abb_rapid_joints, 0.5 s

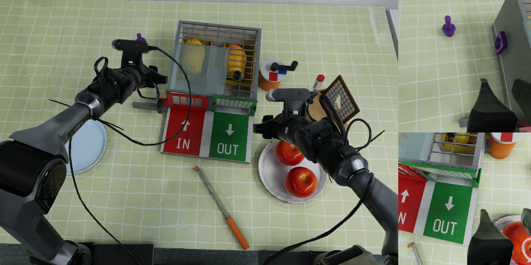R joints 23 80 -47 -6 27 24, 323 -174 130, 51 13 -85, 10 -99 -9, 46. L joints -21 105 -70 13 17 -23, 471 158 111, 65 -14 -75, -15 -99 5, 35. Camera -6 0 850, 38 2 -92, 4 -100 0
T_ROB_R: MoveAbsJ [22.6,79.7,-47.2,-6.2,27.4,24.4], vmax, fine, tool0;
T_ROB_R: g_MoveTo 46.1;
T_ROB_L: MoveAbsJ [-20.5,104.7,-70.2,13.4,17.0,-23.1], vmax, fine, tool0;
T_ROB_L: g_MoveTo 35.0;

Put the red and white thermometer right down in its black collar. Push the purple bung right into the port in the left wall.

T_ROB_R: MoveAbsJ [12.5,81.2,-50.3,-3.5,23.9,16.5], vmax, fine, tool0;
T_ROB_R: g_MoveTo 46.0;
T_ROB_L: MoveAbsJ [-16.2,112.5,-75.4,8.3,2.0,-16.4], vmax, fine, tool0;
T_ROB_L: g_MoveTo 35.7;
